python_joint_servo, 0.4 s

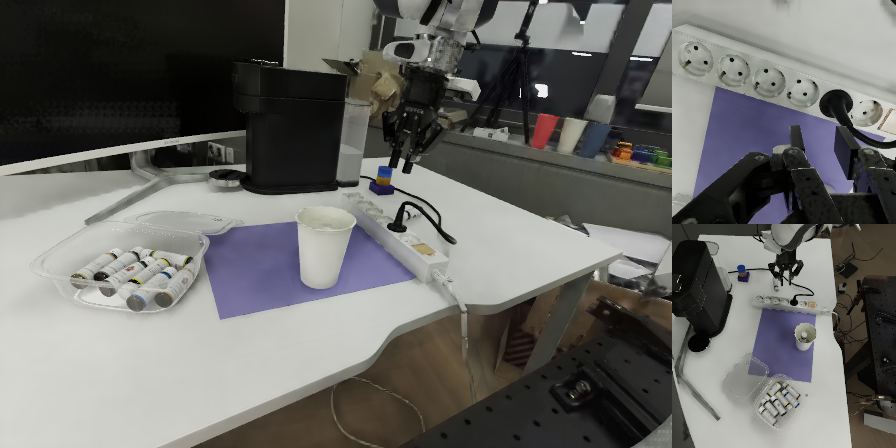R joints -1 23 -21 -118 24 132 -143, 540 -183 156, -2 16 -99, -97 -26 -2, 30. Camera 44 253 321, 77 -48 -43, -48 -87 11
arm.servo_j([-0.012, 0.403, -0.371, -2.055, 0.414, 2.311, -2.500])
arm.gripper.move(0.030)

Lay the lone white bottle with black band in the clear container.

arm.servo_j([-0.062, 0.568, -0.383, -1.873, 0.369, 2.317, -2.494])
